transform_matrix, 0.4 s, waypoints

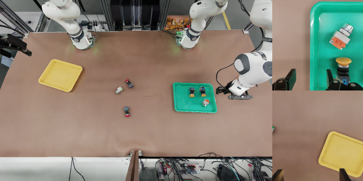R 517 -485 536, -9 3 -100, 7 -100 -3, 84. L 556 647 124, 0 4 -100, -2 -100 -4, 49. Camera 828 26 939, -34 -2 -94, 0 100 -2
right matrix: 0.993 0.071 -0.090 0.517 0.073 -0.997 0.026 -0.485 -0.087 -0.032 -0.996 0.536; gripper: 0.084
left matrix: 1.000 -0.025 0.005 0.556 -0.025 -0.999 0.040 0.647 0.004 -0.040 -0.999 0.124; gripper: 0.049

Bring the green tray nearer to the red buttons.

left matrix: 0.999 -0.035 -0.004 0.568 -0.035 -0.999 0.003 0.650 -0.004 -0.003 -1.000 0.088; gripper: 0.050
